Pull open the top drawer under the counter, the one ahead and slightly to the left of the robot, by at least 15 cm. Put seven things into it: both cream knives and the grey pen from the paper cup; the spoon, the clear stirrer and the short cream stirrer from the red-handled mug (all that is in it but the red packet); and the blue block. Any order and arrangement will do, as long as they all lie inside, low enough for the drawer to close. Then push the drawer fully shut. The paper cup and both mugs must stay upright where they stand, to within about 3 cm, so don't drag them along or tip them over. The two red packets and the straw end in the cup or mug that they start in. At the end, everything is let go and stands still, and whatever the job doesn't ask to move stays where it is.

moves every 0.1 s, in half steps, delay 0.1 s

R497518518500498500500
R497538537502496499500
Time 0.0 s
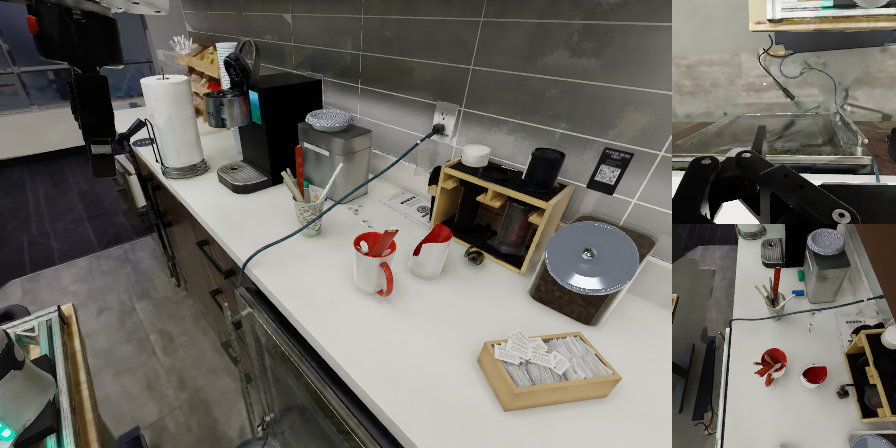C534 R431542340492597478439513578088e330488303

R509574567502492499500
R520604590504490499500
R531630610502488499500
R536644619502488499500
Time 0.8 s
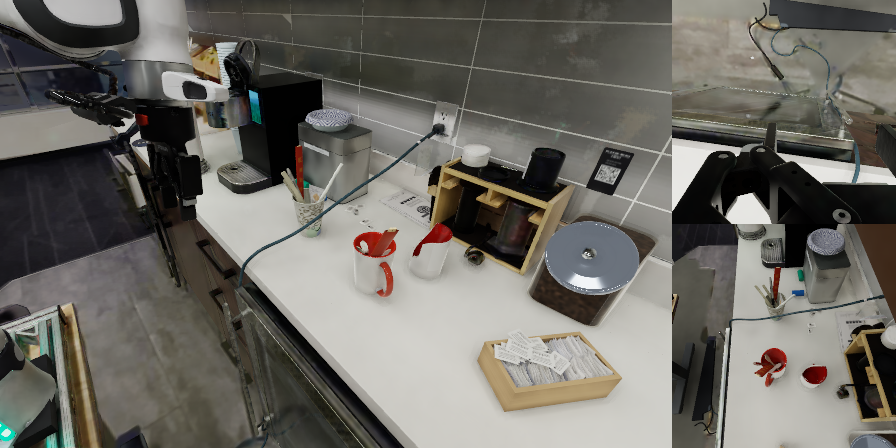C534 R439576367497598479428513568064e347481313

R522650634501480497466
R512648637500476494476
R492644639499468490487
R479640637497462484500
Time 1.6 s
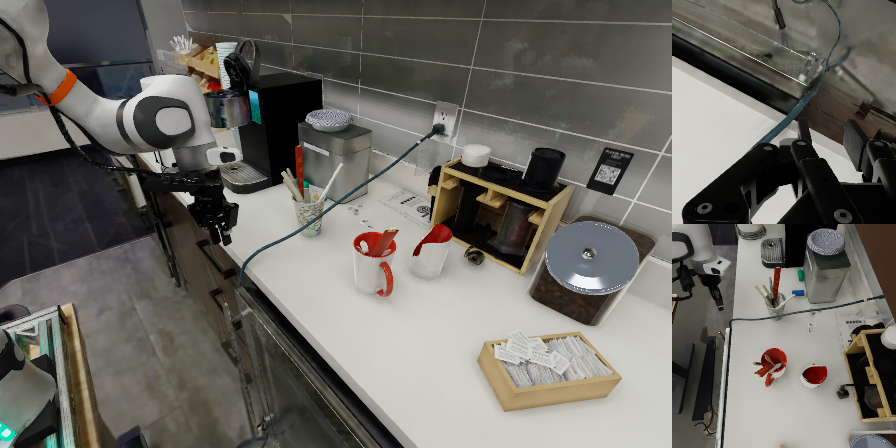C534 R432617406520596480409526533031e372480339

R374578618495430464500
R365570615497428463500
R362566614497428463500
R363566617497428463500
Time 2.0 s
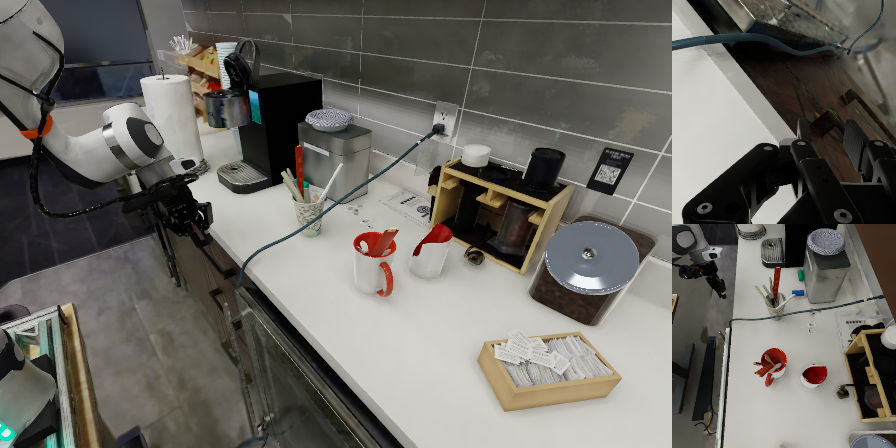C534 R412629423544589489410543496031e375484351

R372564617495432464500
R378562619495434464500
R418568606495444466500
R457574594494452468500
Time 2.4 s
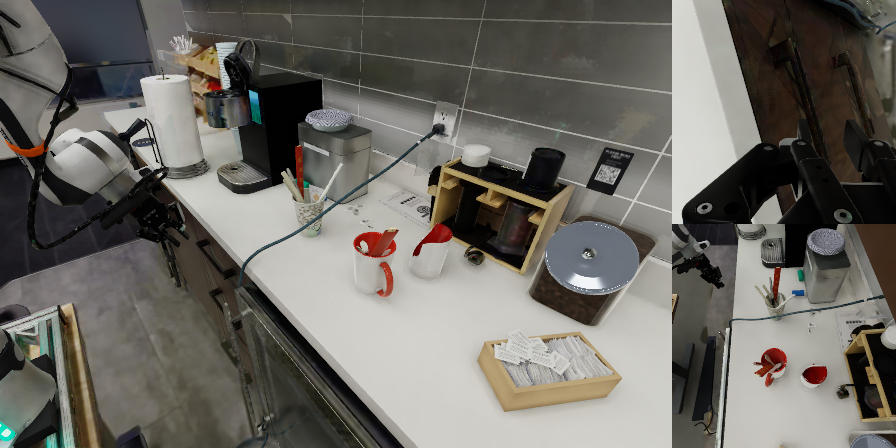C534 R391637437559580506426557464031e375490365

R501574569494466475500
R532570553493476479500
R537548536498486486500
R528526527501494491500
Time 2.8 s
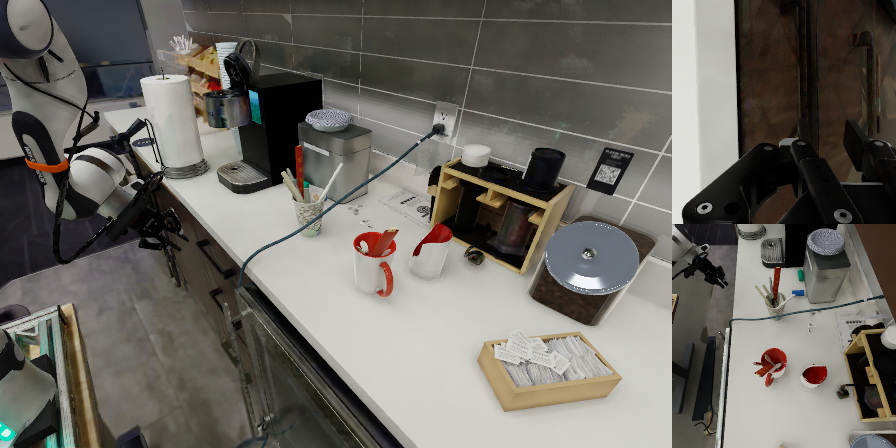C534 R392648443566574512439562450031e377498377

R515506520502498493500
R507494517504498494500
R505490515504498494500
R504490513504498494500
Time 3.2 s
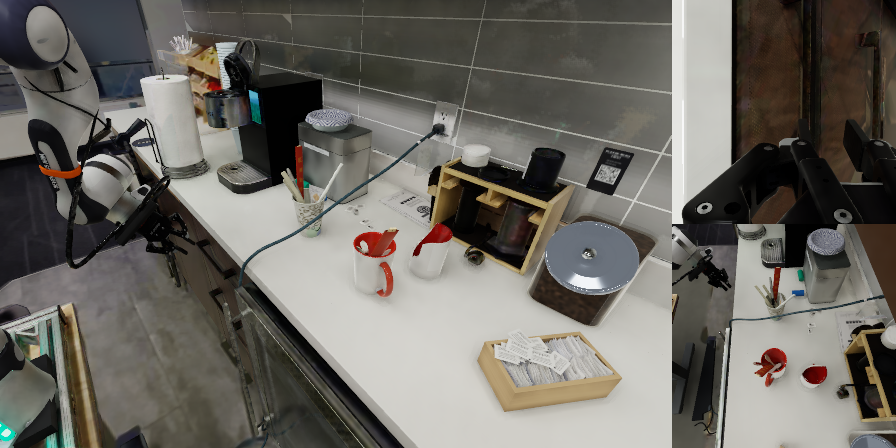C534 R393650445566574513440562449031e378501379

R505492509
R504494505
R503498501
hold
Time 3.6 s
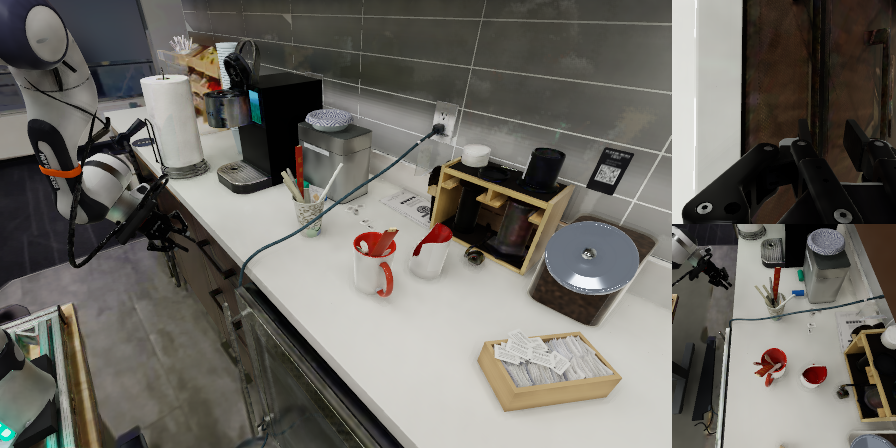C534 R393649446567572514442564450031e378501379

hold
hold
hold
R511514501
R521528502
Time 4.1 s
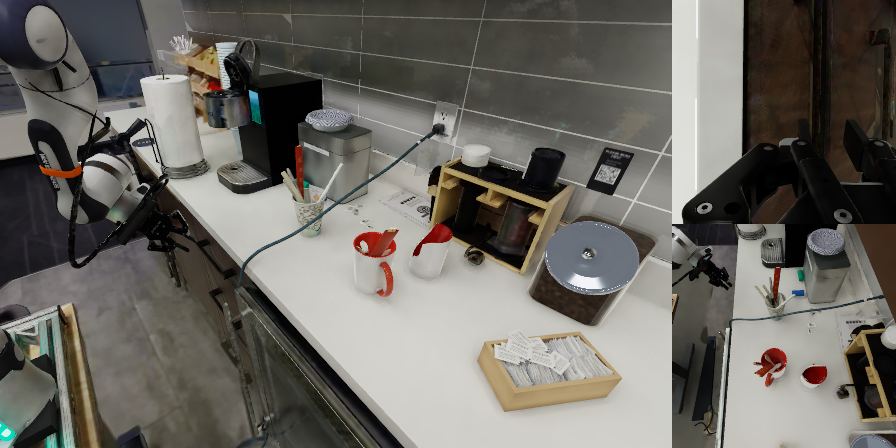C534 R394649446568572514442565450031e378502380

R532544502
R539556502
R535560505
R530558507
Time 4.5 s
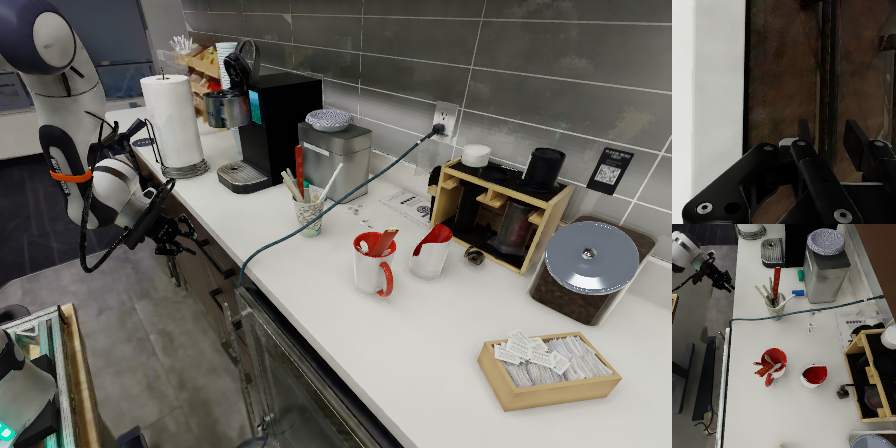C534 R400653446570570515444566450031e379504382

R522550510498502507500
R520546510498502507500
R511534509501500508500
R504526507501500508500
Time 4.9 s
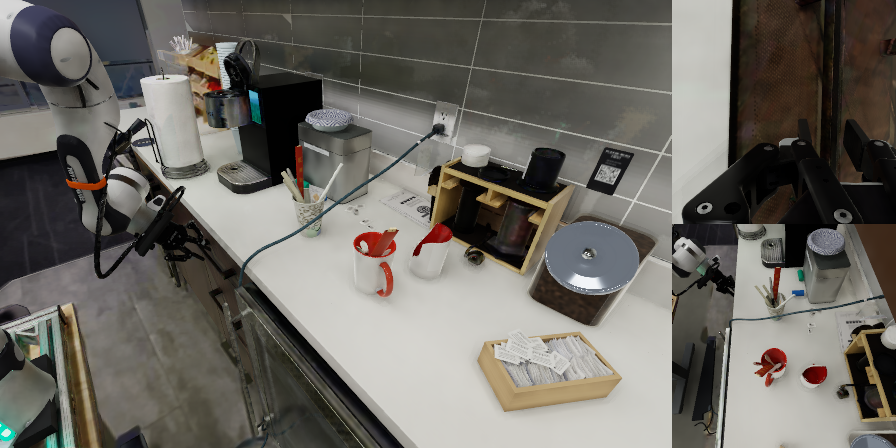C534 R404658447570570514444566450031e381508385

R499518503501500508500
R496514501499500509500
R496512501499500509470
R496512499499500509470
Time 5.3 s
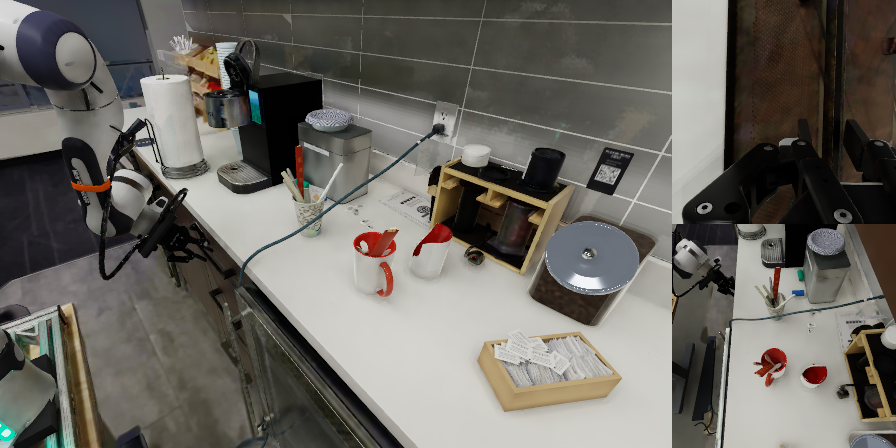C534 R404659447570570515444566451027e382509386

R497510499498500507473
R500508500499500504483
R501502502499500503486
R501502502499500503486
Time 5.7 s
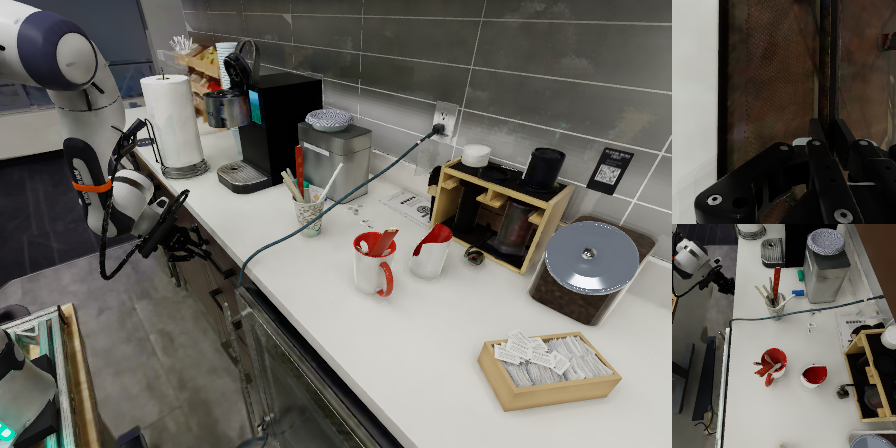C534 R403660447568572514442565451014e382509386

R501502502499500503486
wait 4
R483502487
R466502471
R434502445
R402502418
R375500393
R358500379
R350500374
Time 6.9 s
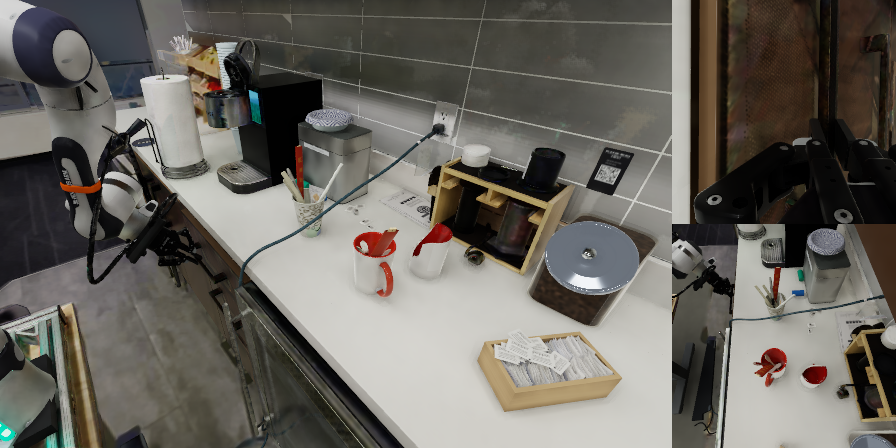C534 R394660439568571515442565451014e379507385

R350500374
R353500377
R359500381
R365500388
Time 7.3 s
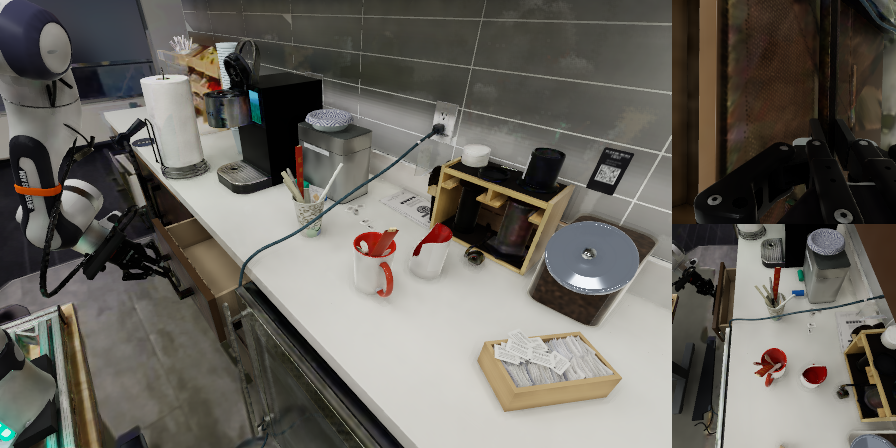C534 R376660424568571515442565451014e372505384

R371500392
R391500409
R409500424
R438500451
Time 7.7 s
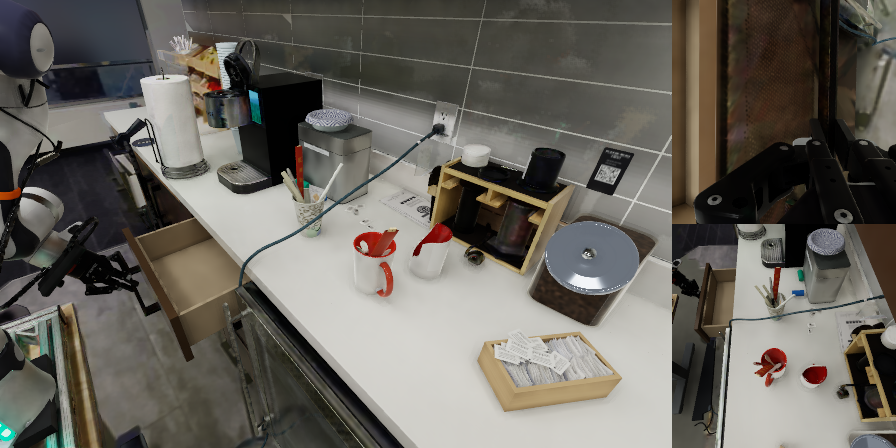C534 R361660411567572515442565450014e365504384

R461500470
R478500484497502499522
R484500490497502499522
R484500490497502499522
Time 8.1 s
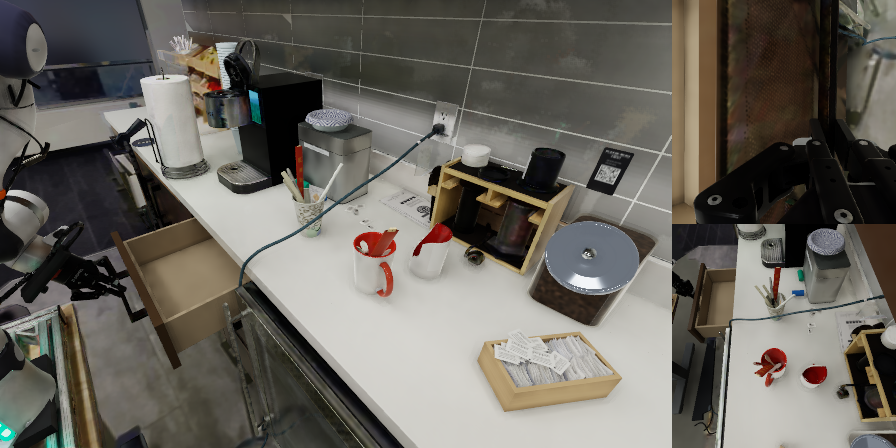C534 R358660409567573515442564450016e363504384

R486498490497502499520
R497496490499502498510
R507494496
R512494498
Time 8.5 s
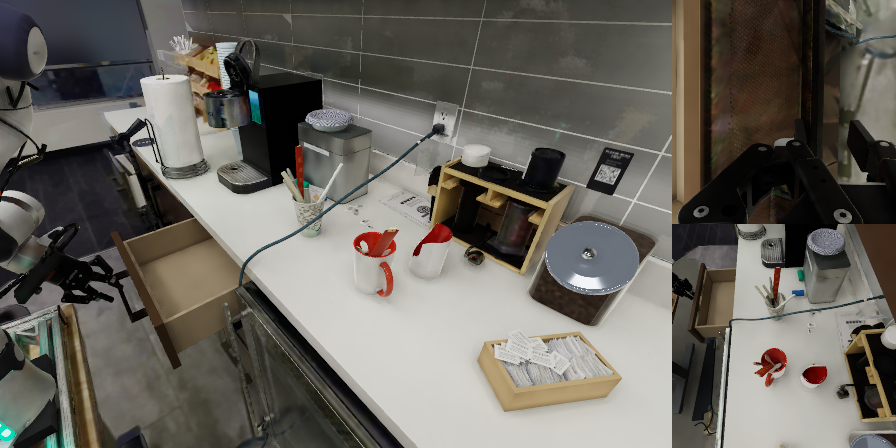C534 R355661408566573514441563450037e362505385

R512494498
R510494499
R508494499
R508496499
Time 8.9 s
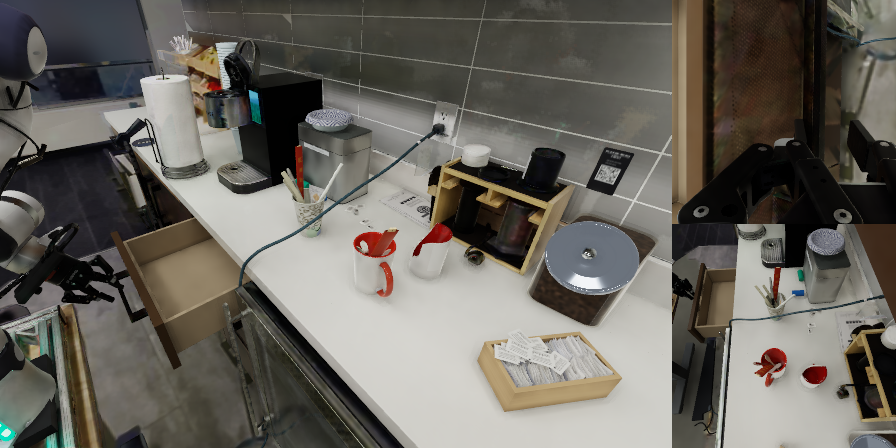C534 R355660407567573514441564450037e362505385

R506496500
R504496501
R502496499
R502496499
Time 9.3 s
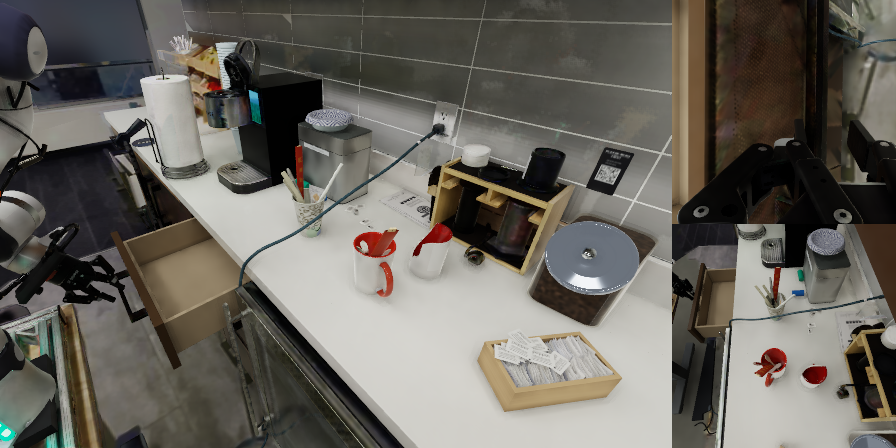C534 R356660407567573513441564450037e362504385

R502496499
R501496502
hold
hold
hold
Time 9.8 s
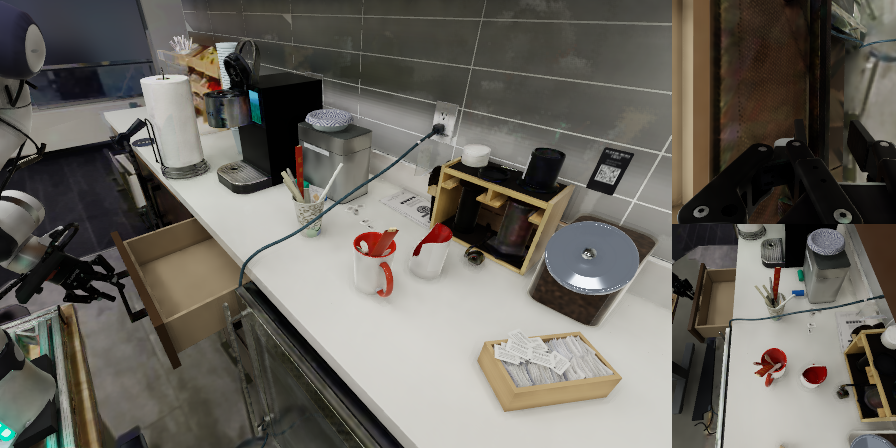C534 R357660407568572514441564451037e362504384

hold
R497502499
R497502499
R496502501
R496502501
R496502501
R483484499
R468464498
R474426510492500507500
R488392523487498511500
R539372550478496516500
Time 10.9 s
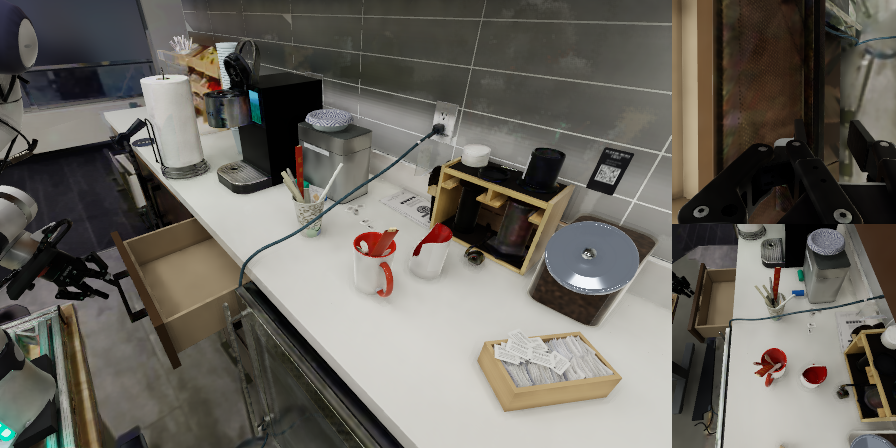C534 R351654408566575512439561449037e362499378

R586362571475496521500
R621364581472496524489
R633368581471496526489
R636376576473496526493
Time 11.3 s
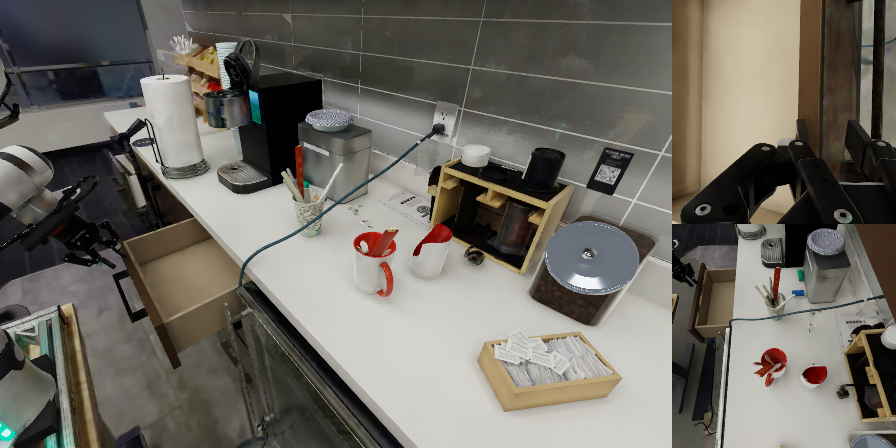C534 R364635420557582502433547442025e365487360

R631382574473494526500
R633392573476494522500
R635400572476494522500
R641410566478494522500
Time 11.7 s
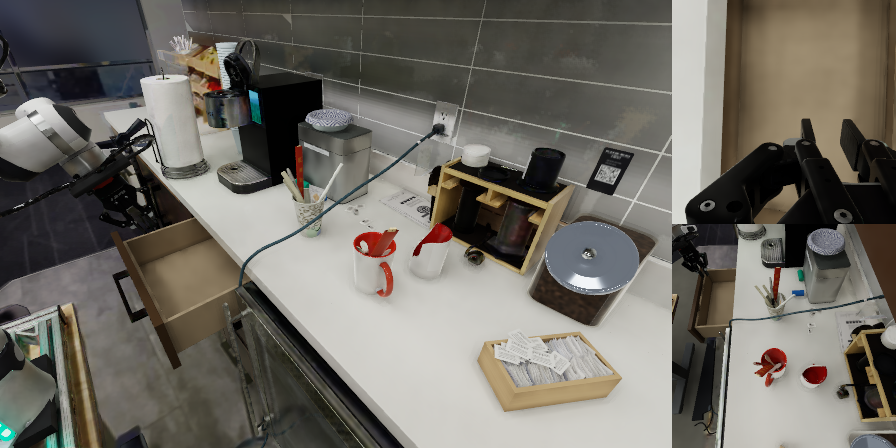C534 R384618431547588493430533437026e365481348

R649416559477496520500
R656424553478498517500
R660430547480498517500
R660438547482500516500
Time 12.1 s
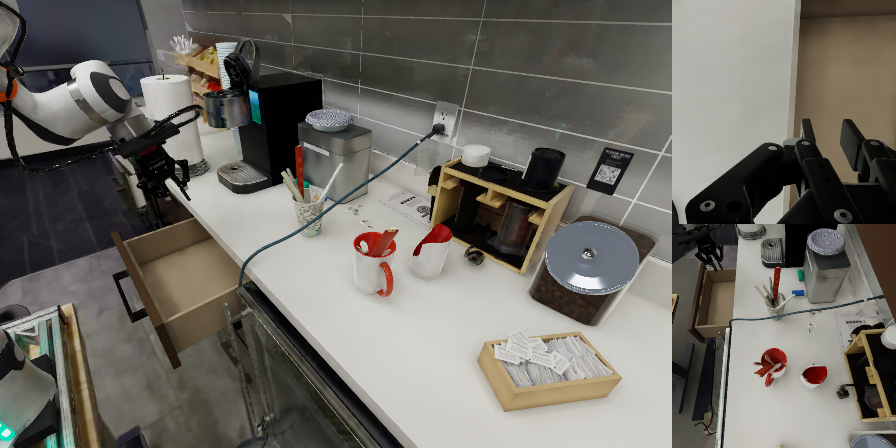C534 R407603439542590488429524434026e369481346

R662444547483500518500
R663450549483500518500
R665452550483500520500
R666454552481500521500
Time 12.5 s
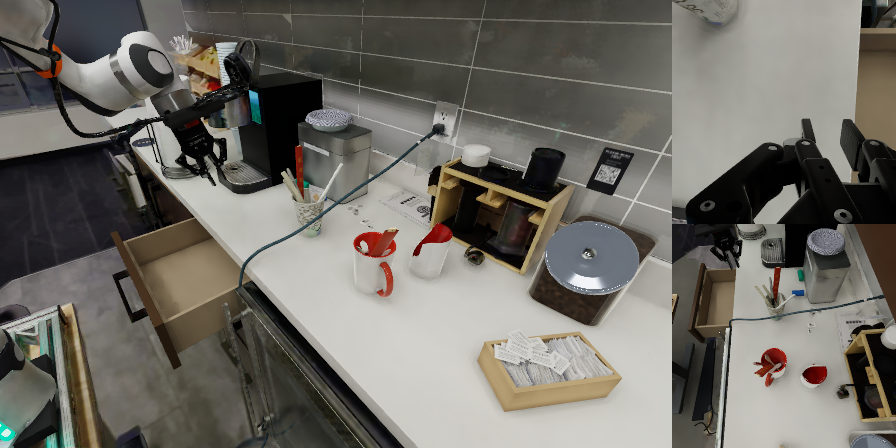C534 R431591445538591484428518432026e376483350

R666454554481500521500
R658460552483500520500
R647468552486502521500
R618492540488502521500
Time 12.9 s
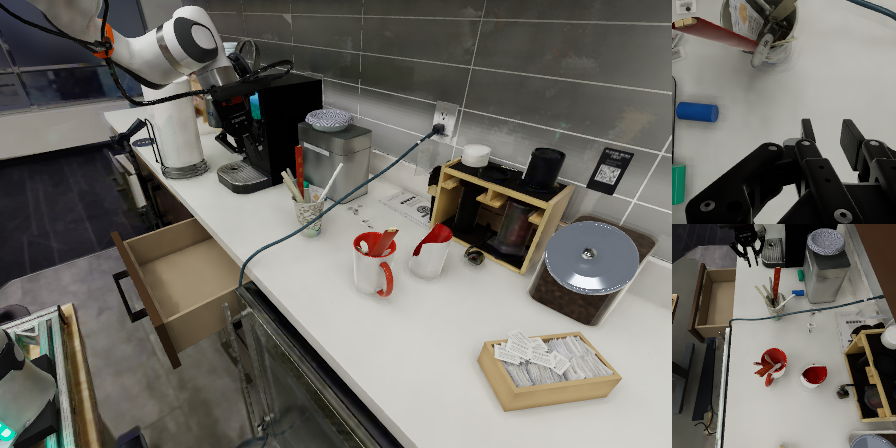C534 R455581450534592479428511431026e385489357

R595514528489502518500
R558526517490500516500
R533530510492500513500
R516526505494500513500
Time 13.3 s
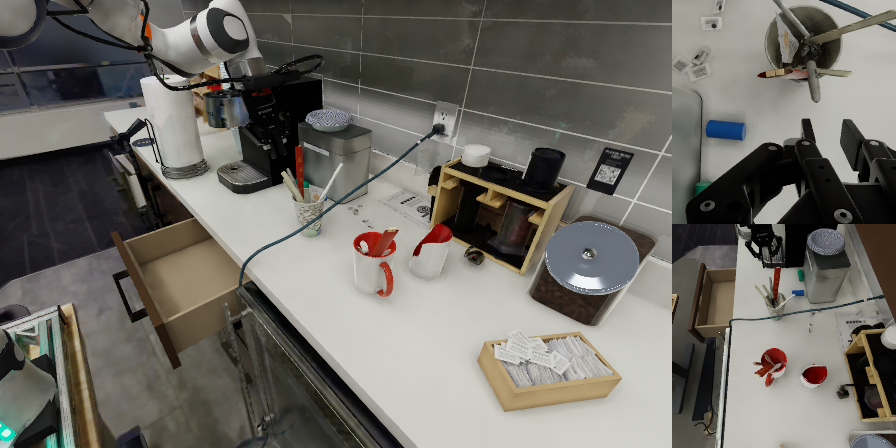C534 R465580454531592477428507431026e392494363

R508520499493500511500
R506516498495502510500
R505518496495502510500
R506518500496502508500
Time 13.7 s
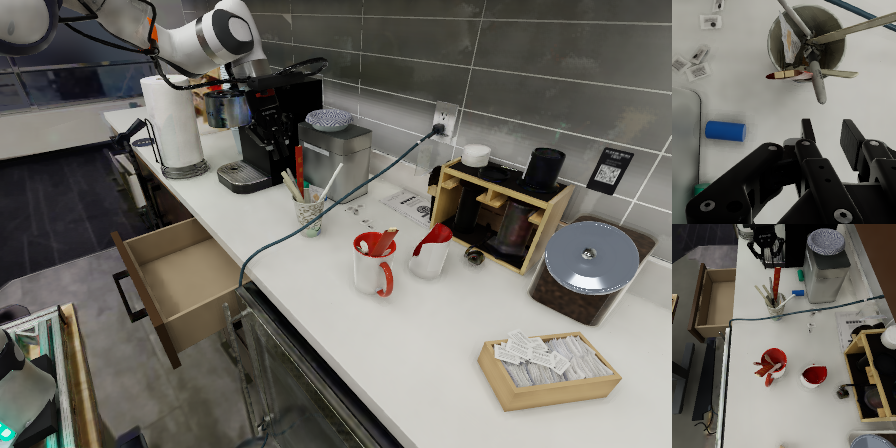C534 R466580454529593475427504431026e394496365

R506514500497500505500
R504510501
hold
hold
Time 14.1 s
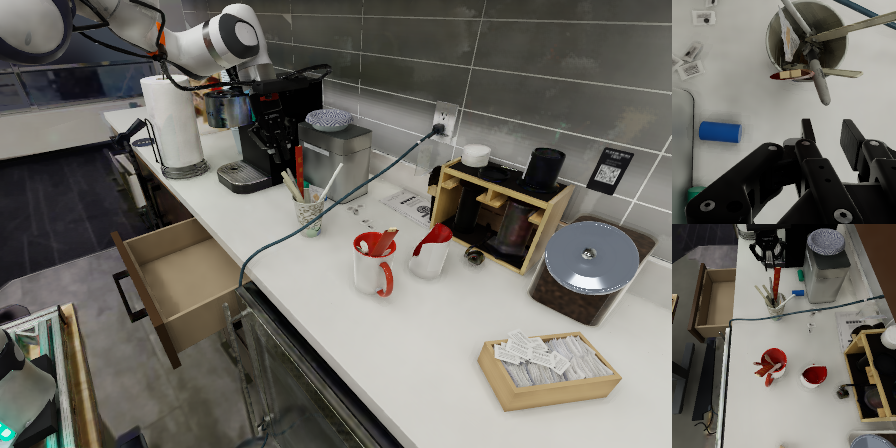C534 R467583454526593474427501431026e396498366

R497494499
R497494497
R497496497
R498498494
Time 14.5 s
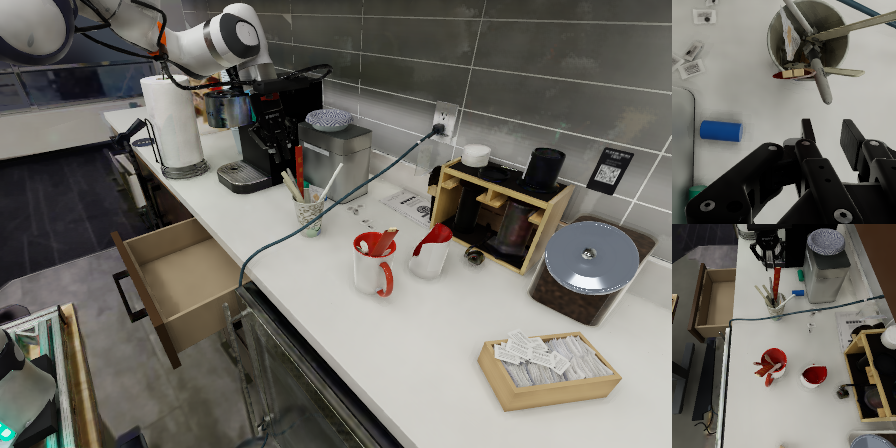C534 R467583454526593474427502431026e396498366

R498498494
R498498494
R498498494
R498498494
R503512489
R505526482
R510536478
R514544479
R517544482
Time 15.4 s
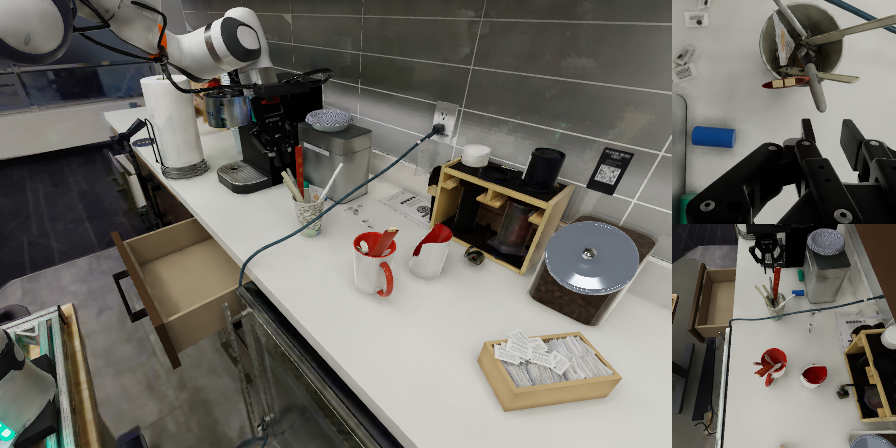C534 R467586451525593473427500432026e396497365

R520542483
R519534488
R520530489
R517518495
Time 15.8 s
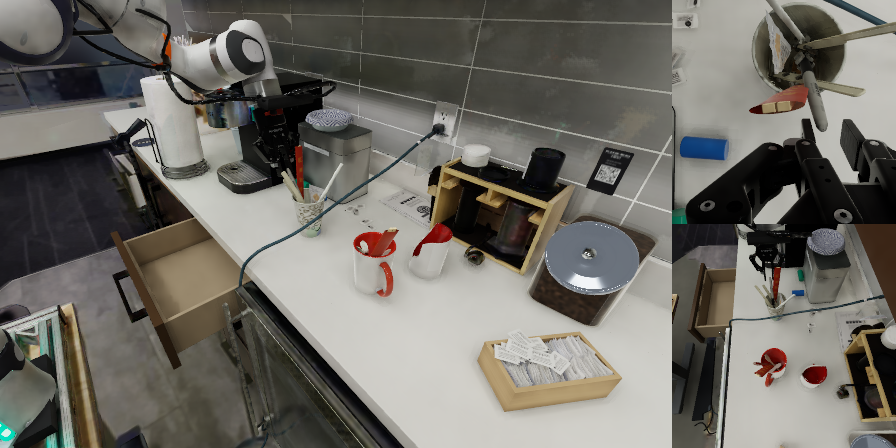C534 R469591448524593473427499432026e397497364

R515512500
R511506503
R510502505
R510502505
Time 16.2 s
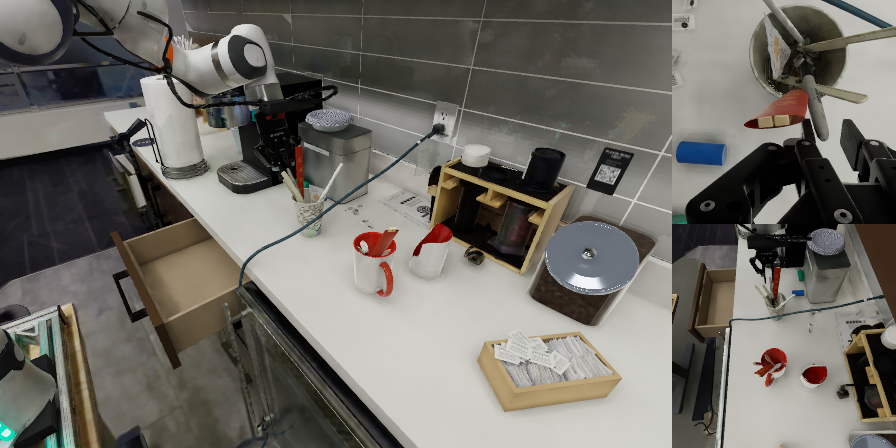C534 R469593448524593473426499432026e398497364

R510502505
R509502503
R506502500
R504500501
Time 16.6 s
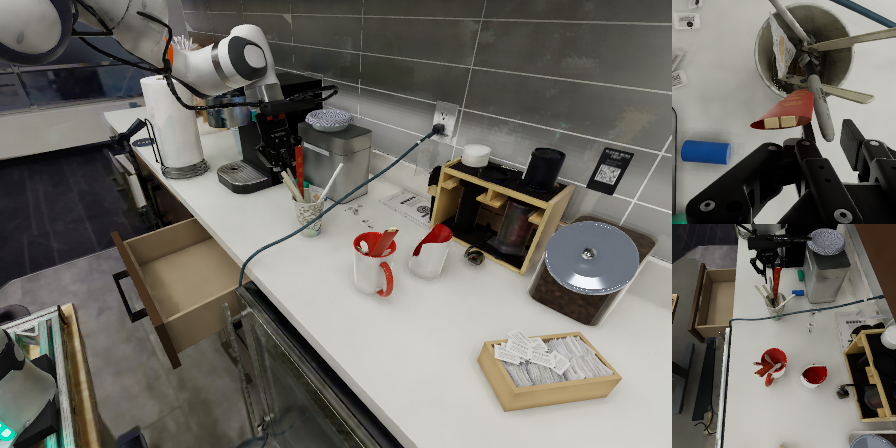C534 R470593448525593474427501432026e398497364

hold
hold
hold
hold
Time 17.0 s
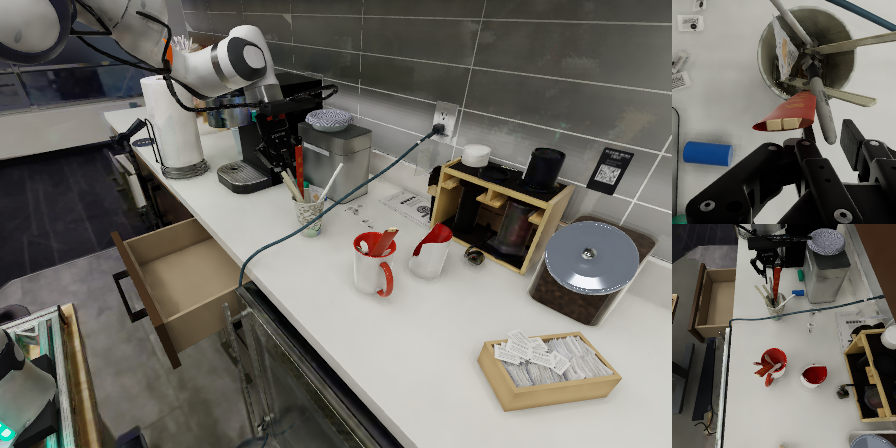C534 R470593448527593474428502431026e397497364

hold
hold
hold
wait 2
R500500500500502500474
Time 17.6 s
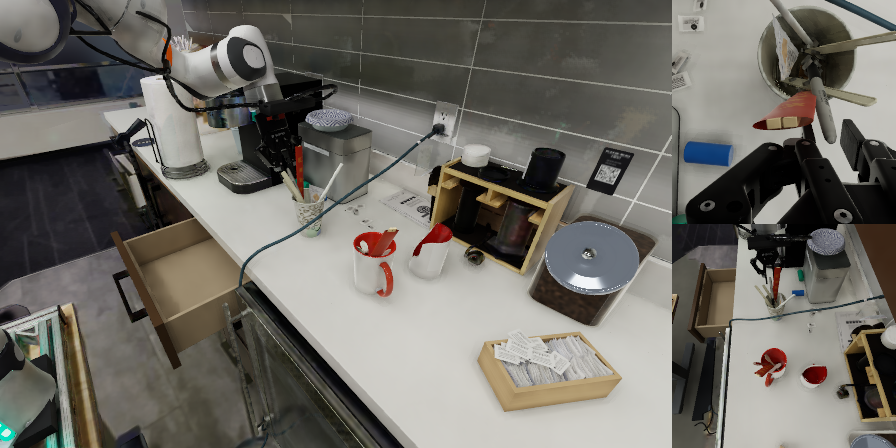C534 R470593448527593474427502431026e397497364

R500500500498502501474
R500500500498500501477
R500500500498500501488
R500500500498500501491
